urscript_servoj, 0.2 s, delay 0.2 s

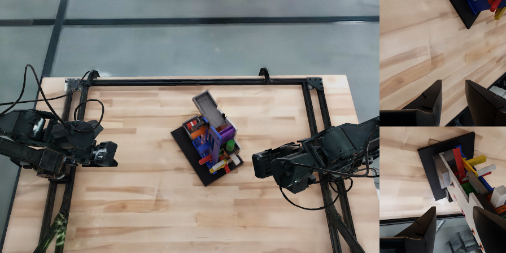R joints 23 74 72 -71 29 -90, -21 -190 242, 35 43 -83, -36 88 30, 34. L joints -8 48 51 -57 1 -84, -35 237 221, -9 -59 -80, -21 -78 59, 21. Camera -310 11 1041, 43 1 -90, 0 -100 -1
servoj([0.3990, 1.2923, 1.2585, -1.2407, 0.4990, -1.5676]) # right
rq_move(146) # right
servoj([-0.1442, 0.8345, 0.8931, -1.0033, 0.0098, -1.4736]) # left
rq_move(187) # left

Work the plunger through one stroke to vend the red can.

servoj([0.3287, 1.0643, 1.0795, -1.1238, 0.2367, -1.5706]) # right
rq_move(143) # right
rq_move(190) # left
